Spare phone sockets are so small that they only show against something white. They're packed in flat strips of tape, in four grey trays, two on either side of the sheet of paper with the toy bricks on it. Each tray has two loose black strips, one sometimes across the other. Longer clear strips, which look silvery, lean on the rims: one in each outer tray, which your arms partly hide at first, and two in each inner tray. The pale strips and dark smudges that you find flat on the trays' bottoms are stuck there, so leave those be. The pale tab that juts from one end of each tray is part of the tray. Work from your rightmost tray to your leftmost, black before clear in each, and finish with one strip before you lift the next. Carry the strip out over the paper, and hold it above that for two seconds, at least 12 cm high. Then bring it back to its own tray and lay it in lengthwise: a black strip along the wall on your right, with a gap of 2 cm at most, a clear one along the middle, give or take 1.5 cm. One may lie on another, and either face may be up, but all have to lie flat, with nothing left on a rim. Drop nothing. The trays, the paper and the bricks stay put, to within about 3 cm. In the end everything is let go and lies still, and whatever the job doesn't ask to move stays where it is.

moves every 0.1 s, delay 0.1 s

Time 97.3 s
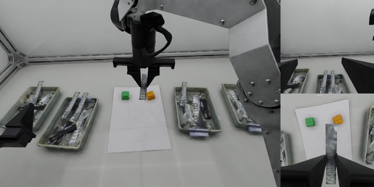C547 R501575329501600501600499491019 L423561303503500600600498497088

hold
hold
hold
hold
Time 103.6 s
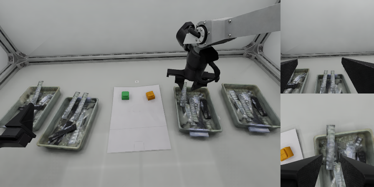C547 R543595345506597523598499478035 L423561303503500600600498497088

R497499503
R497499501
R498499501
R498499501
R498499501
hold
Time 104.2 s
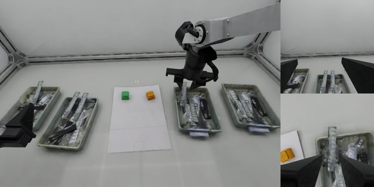C547 R543594346506597523598499478035 L423561303503500600600498497088

hold
hold
hold
R502508501
R504515502500501500500
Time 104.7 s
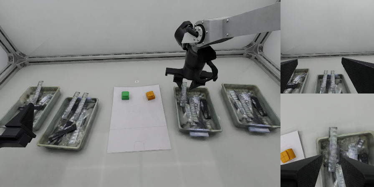C547 R542594347506597524598499478035 L423561303503500600600498497088

R505518501
R504517499
R504514500
R503512500
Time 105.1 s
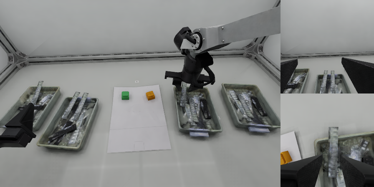C547 R542599348506597524597500477035 L423561303503500600600498497088

R503511500
R503510500
R504510500
R503507499
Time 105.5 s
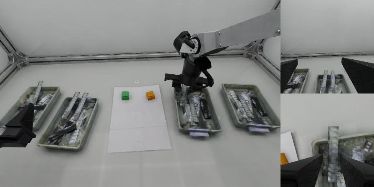C547 R543603348506597524597500477035 L423561303503500600600498497088

R503505499
R502504499
R502503499
R502503499
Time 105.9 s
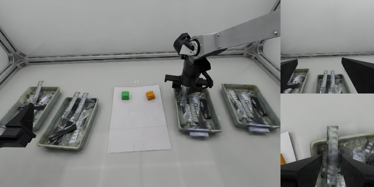C547 R543604348506597524597499477035 L423561303503500600600498497088

R502502499499500500475
R502502499499500500475
R502501499499500500485
R502501499499500500491
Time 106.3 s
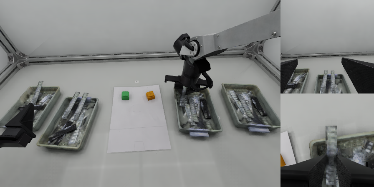C547 R543604348506597524597499477019 L423561303503500600600498497088

R502501499499500500491
R502501499499500500492
R501501499
hold
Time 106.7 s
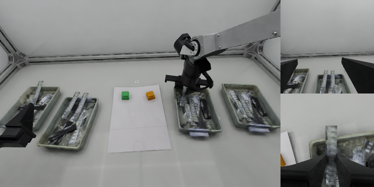C547 R543604348506597523597500477019 L423561303503500600600498497088

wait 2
R501492500
R500482500
R492466499500499500490
R484454498500498501490
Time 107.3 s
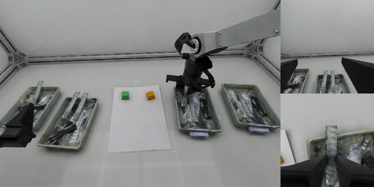C547 R544602346507598519597497476019 L423561303503500600600498497088

R474458496500497502490
R467470494500497503490
R464480490498496502490
R465483489498496502490
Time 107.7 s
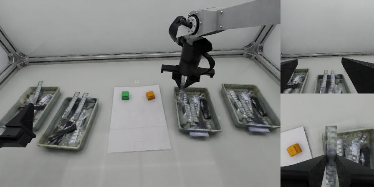C547 R537590344506598516598497479019 L423561303503500600600498497088

R465484489498496502490
R465484488497496502490
R465484488497496502490
R465485489497497501490
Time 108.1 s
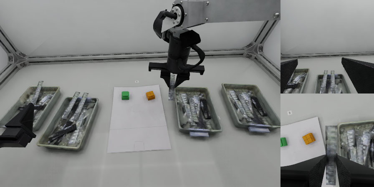C547 R526585339504599511599498483019 L423561303503500600600498497088

R465485488497497501490
R464486488497496502490
R467487489498496502490
R472488491498497502490
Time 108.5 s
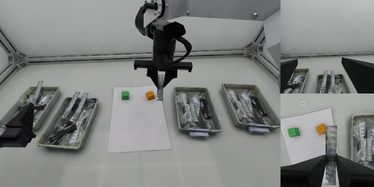C547 R514580334503600506599497487019 L423561303503500600600498497088

R476490492499498502490
R484493496
R486494496500499501490
R487494495499499501490
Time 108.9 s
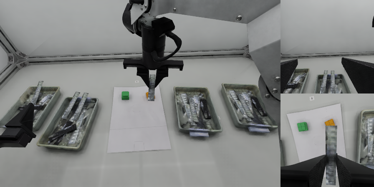C547 R508577332502600503599498489019 L423561303503500600600498497088

R487494495
R488495496
R488494496500499501490
R488494496
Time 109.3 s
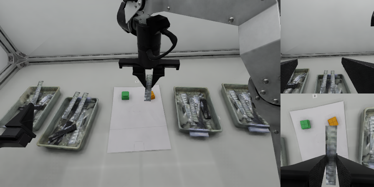C547 R505576330502600502599498490019 L423561303503500600600498497088

R488495496499499501490
R490496497
R493497498
R495497499
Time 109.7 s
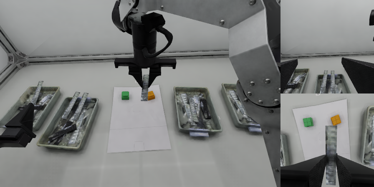C547 R503575329502600500600498491019 L423561303503500600600498497088

R496497499
R496497499
R496497499
R497497499
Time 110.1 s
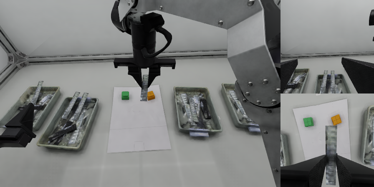C547 R502575329502600500600498491019 L423561303503500600600498497088

R498498500
hold
hold
hold
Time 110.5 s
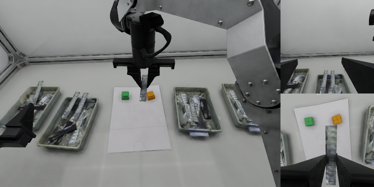C547 R502575329502600500600498491019 L423561303503500600600498497088

hold
hold
hold
hold
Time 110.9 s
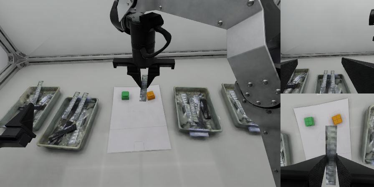C547 R502575329502600500600498491019 L423561303503500600600498497088

hold
hold
hold
hold
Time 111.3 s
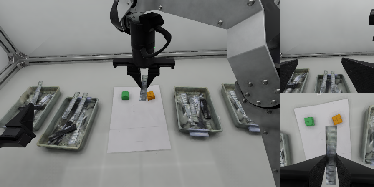C547 R502575329502600500600498491019 L423561303503500600600498497088

hold
hold
hold
hold
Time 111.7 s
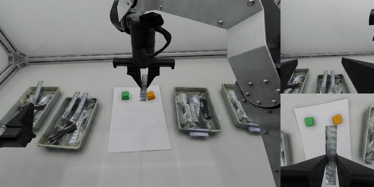C547 R502575329502600500600498491019 L423561303503500600600498497088

hold
hold
hold
hold
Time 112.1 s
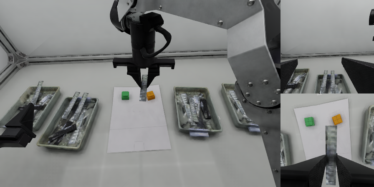C547 R502575329502600500600498491019 L423561303503500600600498497088

hold
hold
R513505500
R527510500
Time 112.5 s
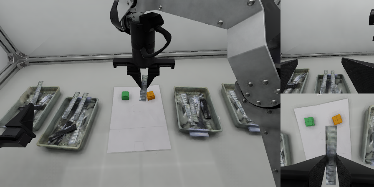C547 R502575329502600501600499491019 L423561303503500600600498497088

R537512499
R540512500
R539512500
R539512500
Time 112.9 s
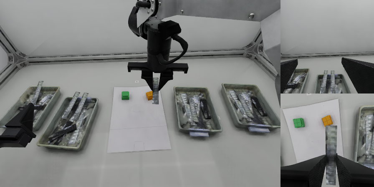C547 R513580329501600501600499492019 L423561303503500600600498497088

R539512499
R539513499
R539513499
R538513499
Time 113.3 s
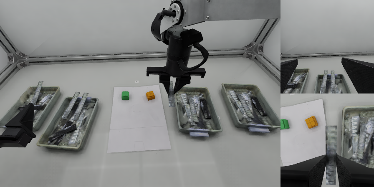C547 R526584330501600501600499492019 L423561303503500600600498497088

R538513499
R538514499
R538515499
R538516499
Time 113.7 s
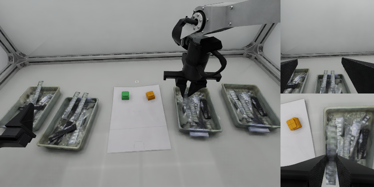C547 R539589331501600501600499492019 L423561303503500600600498497088

R530521499
R520523498
R513522497
R508520497
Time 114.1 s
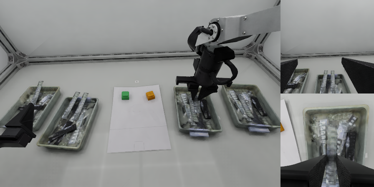C547 R549595331501600502600499491019 L423561303503500600600498497088

R505519497
R503517497
R502514496
R502512497
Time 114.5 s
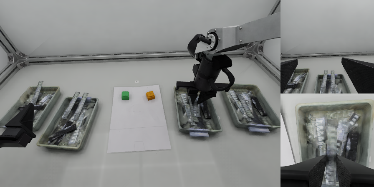C547 R549601331501600502600499490019 L423561303503500600600498497088

R502512497
R502512497
R502510496
R502508497
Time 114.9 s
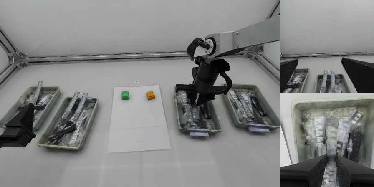C547 R549604331501600502600499490019 L423561303503500600600498497088

R502507497
R502506497499500500514
R502504497499500500511
R502503497499500500507
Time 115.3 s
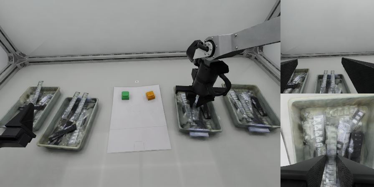C547 R549605331501600502600499490025 L423561303503500600600498497088

R502503498
R502503498
R502502498
R501502499
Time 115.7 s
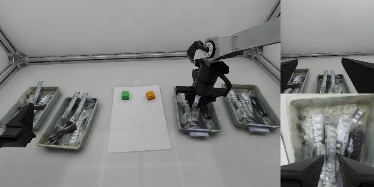C547 R550605331501600502600499490029 L423561303503500600600498497088

hold
hold
hold
R500489500 L502504502492500500500
R500478500 L504508504484500501500
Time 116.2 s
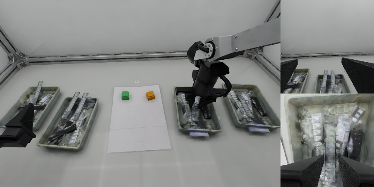C547 R550606330501600501600499490029 L423562303502502600600498498088

R500466497503500500536 L505508504483501501500
R499459496507500500536 L504504504486501501500
R498458493509500499523 L503504503487500501500
R498461486509499499528 L503504503487500501500
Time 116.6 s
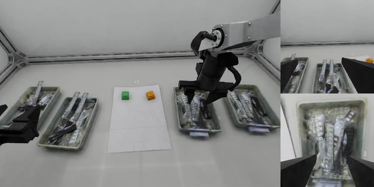C547 R550595329501600504600499491062 L424566304503524597600499498088

R497464479509499499524 L504504503487500500500
R498466477508500499514 L503504504487500500500
R498470480507500500500 L504505504485500500500
R498474483507500500500 L505507505482500501500
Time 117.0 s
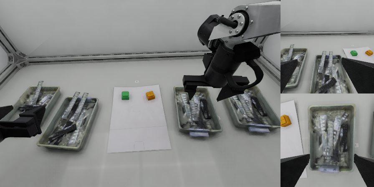C547 R550583322502599513600499491087 L425569305502542591600499498088

R499484490504500500500 L505507505481500501500
R499492495 L505506505481500501500
R500498498 L505506505481500501500
L505506506481500501500
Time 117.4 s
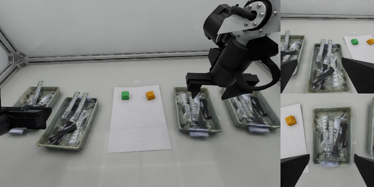C547 R550578319502598518600499492087 L427573306502565576600500498088

L505506506481500500500
L506506506481500500500
L506506506481500501500
L506506506481500501500
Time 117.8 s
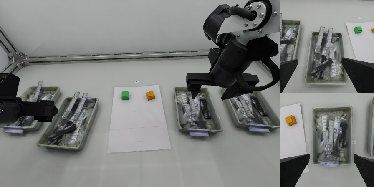C547 R550578319502598518600499492087 L429577308501583555600501498088

L506506506483500500500
L505504506486500500500
L504503505488500500500
L504503504488500500500
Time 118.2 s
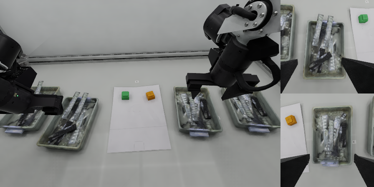C547 R550578319502598518600499492087 L430580309500594535600501497088

L503504504488500500500
L503505504487500500500
L503502504492500500500
L502500503
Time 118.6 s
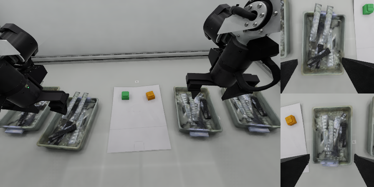C547 R550578319502598518600499491087 L432582310500598519600501496088

hold
hold
hold
L500503499499507501460
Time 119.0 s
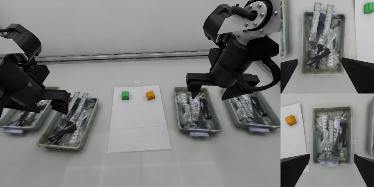C547 R550578319502598518600499491087 L432583310500599517600501496088

L500506498498515501460
L500509498497519502461
L499511498496519502480
L499512497495519502492
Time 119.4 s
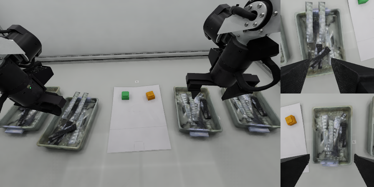C547 R550578319502598518600499491087 L432584310501599515597503476041

L499511497496519502500
L500511497496519502500
L500512497496519502500
L499512497496519502500
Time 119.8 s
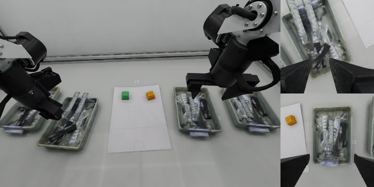C547 R550578319502598518600499491087 L432588309501599510586504450037

L499512497496519502500
L500510498497518501500
L500510498497516501500
L500508498498512501500
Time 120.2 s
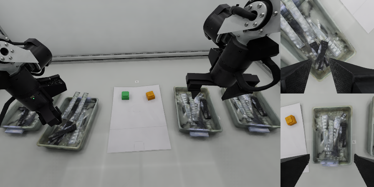C547 R550578319502598518600499491087 L432591308501600505570503428037

L499508498497512502500
L499509498497515502500
L499508498497513501500
L500504499499506501500
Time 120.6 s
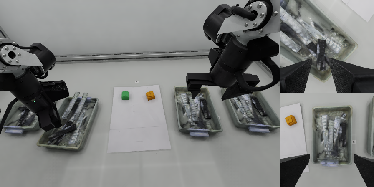C547 R550578319502598518600499491087 L431594308500600501556501417037

hold
hold
hold
hold
hold
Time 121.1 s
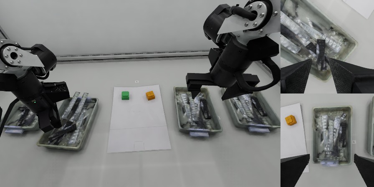C547 R550578319502598518600499491087 L431594308499600501553501415037

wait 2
L500511500
L500520500
L499522497
L499517497
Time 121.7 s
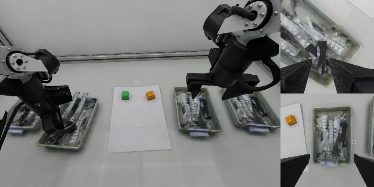C547 R550578319502598518600499491087 L431599308499600502553502415037

L500513499
L500511499
L500510499
L500508499
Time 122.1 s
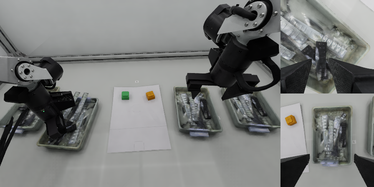C547 R550578319502598518600499491087 L431604308499600501553502415037

L500508499
L500508500
L499506500
L499504499
